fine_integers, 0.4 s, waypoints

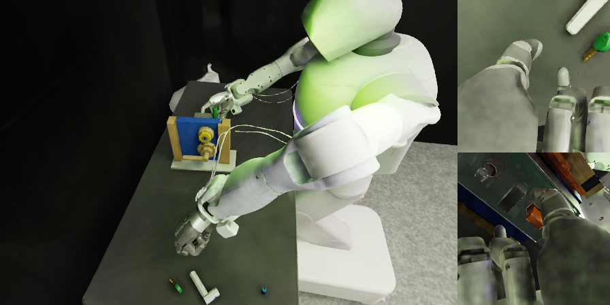R 478 -133 128, 12 92 -37, -99 14 2, 51, tips -56 -59 201, -53 -120 200, -29 -73 101, -9 -76 96, 11 -84 87. L 481 398 77, -10 28 -95, 89 46 4, 35, tips -46 75 196, -46 119 196, -23 80 98, -2 81 92, 15 86 84. Camera 364 727 826, 4 -70 -72, -100 -5 0
47755,-13262,12802,-13526,15740,9457,5139,-5586,-5918,20149,-5323,-12028,20044,-2907,-7335,10076,-887,-7646,9593,1056,-8448,8702,48096,39791,7719,-14915,-24774,-2806,3494,-4632,7476,19638,-4637,11917,19604,-2308,7987,9812,-226,8108,9239,1494,8578,8400

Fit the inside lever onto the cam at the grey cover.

47750,-13256,12797,-13549,15736,9459,5379,-5580,-5944,20146,-5311,-11999,20040,-2908,-7337,10075,-889,-7650,9589,1055,-8450,8701,48131,44595,3499,-12197,-26317,-2461,3554,-4633,7477,19638,-4638,11917,19604,-2315,7998,9799,-226,8107,9240,1494,8578,8400
